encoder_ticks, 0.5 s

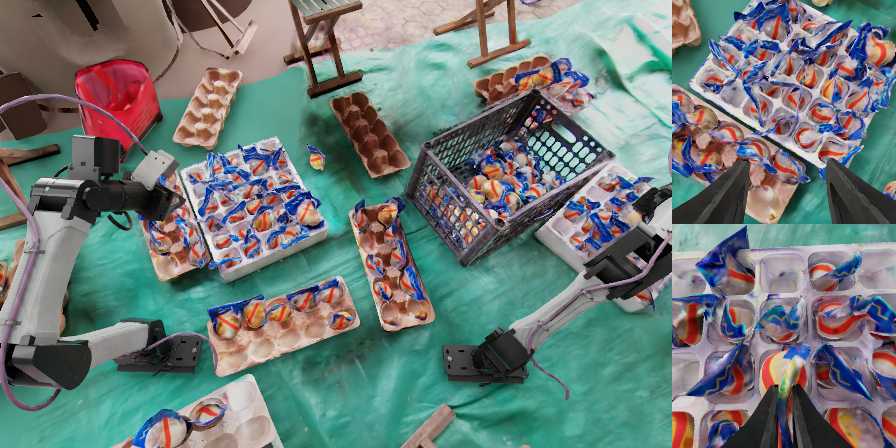R joints -52 135 122 -37 -1 -1, 384 -879 138, 41 -48 -78, -77 -64 -1, 8. L joints -2 69 79 -66 16 23, 284 341 292, 52 -30 -80, -50 -87 0, 46. Camera -132 -14 966, 47 -1 -88, 3 -100 2
1461,3590,3439,1622,2036,2040,8,2021,2830,2947,1292,2233,2305,46

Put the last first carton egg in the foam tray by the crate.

1460,3588,3389,1688,2034,2033,3,2021,2830,2947,1292,2233,2305,47
